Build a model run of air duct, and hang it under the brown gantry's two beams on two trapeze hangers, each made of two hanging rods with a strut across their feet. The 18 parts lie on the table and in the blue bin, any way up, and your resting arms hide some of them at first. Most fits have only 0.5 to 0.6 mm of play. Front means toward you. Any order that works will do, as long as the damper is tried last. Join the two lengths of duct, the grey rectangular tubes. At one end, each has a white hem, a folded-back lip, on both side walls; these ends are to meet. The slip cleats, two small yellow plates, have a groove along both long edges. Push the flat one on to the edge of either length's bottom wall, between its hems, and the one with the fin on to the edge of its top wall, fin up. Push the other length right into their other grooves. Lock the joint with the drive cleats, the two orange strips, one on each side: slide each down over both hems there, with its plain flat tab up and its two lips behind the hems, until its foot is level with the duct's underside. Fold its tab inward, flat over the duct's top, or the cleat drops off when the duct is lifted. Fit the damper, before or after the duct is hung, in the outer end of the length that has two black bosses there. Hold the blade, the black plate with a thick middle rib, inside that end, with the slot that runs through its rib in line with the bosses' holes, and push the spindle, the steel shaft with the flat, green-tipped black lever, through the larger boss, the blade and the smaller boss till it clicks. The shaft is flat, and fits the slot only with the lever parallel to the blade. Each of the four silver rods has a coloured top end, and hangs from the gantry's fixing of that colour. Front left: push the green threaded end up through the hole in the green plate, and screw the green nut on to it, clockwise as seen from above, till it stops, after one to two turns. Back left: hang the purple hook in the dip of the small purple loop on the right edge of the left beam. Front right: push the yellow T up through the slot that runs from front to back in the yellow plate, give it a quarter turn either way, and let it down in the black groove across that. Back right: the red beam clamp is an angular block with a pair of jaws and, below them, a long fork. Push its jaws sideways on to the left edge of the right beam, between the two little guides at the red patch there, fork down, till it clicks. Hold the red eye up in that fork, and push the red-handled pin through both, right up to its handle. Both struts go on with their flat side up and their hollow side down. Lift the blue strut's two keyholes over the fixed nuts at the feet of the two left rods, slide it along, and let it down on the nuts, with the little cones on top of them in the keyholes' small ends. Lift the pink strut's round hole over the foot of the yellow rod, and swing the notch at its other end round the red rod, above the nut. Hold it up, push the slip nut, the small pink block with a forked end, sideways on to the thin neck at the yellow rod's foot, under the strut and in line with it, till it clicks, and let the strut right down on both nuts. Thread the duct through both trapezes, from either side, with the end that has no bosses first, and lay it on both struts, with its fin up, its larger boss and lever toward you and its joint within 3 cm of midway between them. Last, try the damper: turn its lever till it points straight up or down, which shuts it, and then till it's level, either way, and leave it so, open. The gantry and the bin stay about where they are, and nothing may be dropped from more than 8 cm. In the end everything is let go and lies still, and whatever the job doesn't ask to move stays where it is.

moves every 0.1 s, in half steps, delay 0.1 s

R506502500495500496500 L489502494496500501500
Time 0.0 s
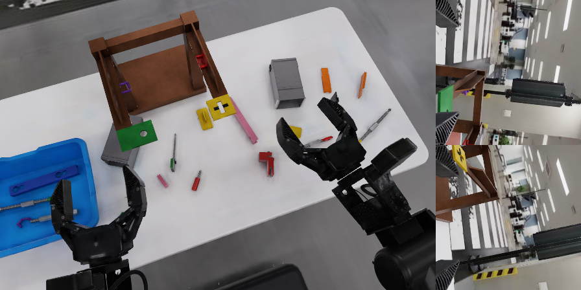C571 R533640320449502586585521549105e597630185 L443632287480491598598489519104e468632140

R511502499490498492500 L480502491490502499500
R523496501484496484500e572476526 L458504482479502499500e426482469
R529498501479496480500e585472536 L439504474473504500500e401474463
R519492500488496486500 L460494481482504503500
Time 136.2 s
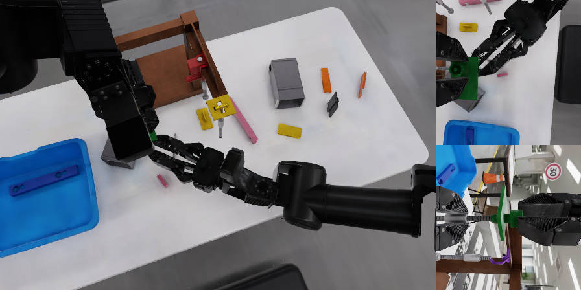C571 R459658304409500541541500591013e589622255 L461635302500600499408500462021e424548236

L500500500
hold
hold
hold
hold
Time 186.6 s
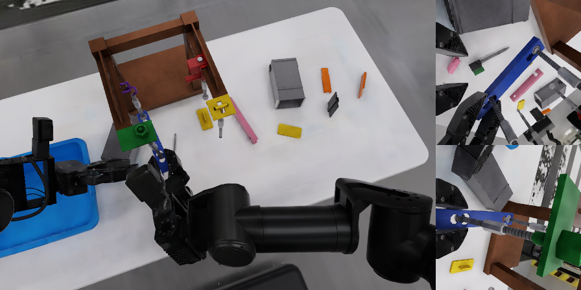C571 R463678303473554580588479544028e564626252 L447682298574559533567442454037e405596208

R503500499511500504490
R501502503508500502490
R498504508504500501490
R496502513
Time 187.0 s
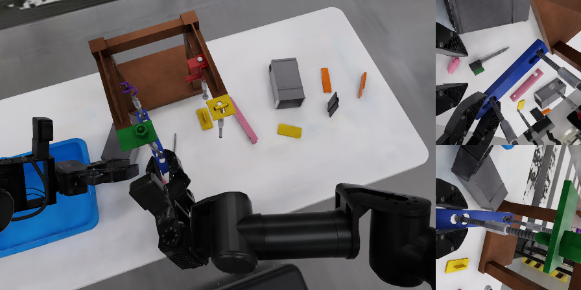C571 R463678304472548583588479542028e565627251 L447682298574559533567442454037e405596208

R494500513
R494498513
R494500513
R493502515
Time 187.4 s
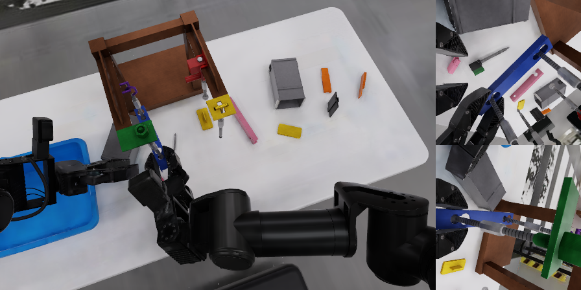C571 R462678306472548583588478542028e564627251 L447682298574559533567442454037e405596208

R496500511
R500504506
R499510502
R499510497500504500490
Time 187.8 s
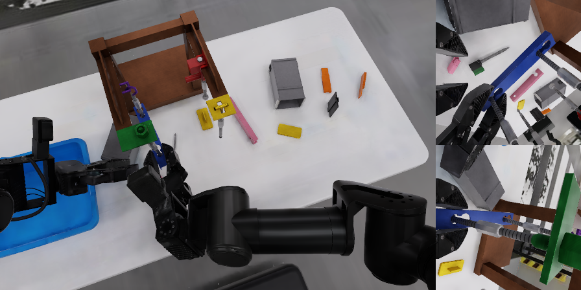C571 R461679307472547583588479542028e563627251 L447682298574559533567442454037e405596208

R497510495500506500490
R496506494500508500490
R495504496500510500490
R497504497
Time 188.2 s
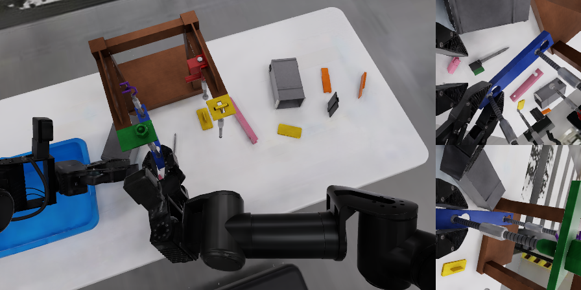C571 R460680307476547585590479538028e560627250 L447682298574559533567442454037e405596208

R503504499
R504504501
R504504501
R504504501
R504504501
R504504501
R502504501
R503504499
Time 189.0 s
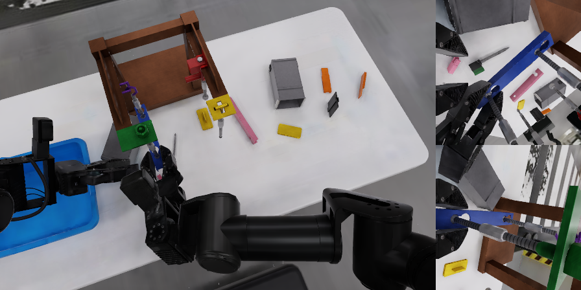C571 R460680307477547585591479536028e558628249 L447682298574559533567442454037e405596208

R501504498
hold
R500502500
R498500499500498500490
R498500499500498500514
R498500499500500500510
R499500497500500500508
R496496499
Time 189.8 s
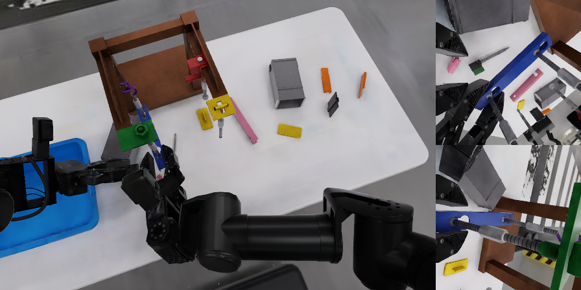C571 R460680307477547585591479536035e558628249 L447682298574559533567442454037e405596208

R496494499
R496494499
R496494499
R498496499
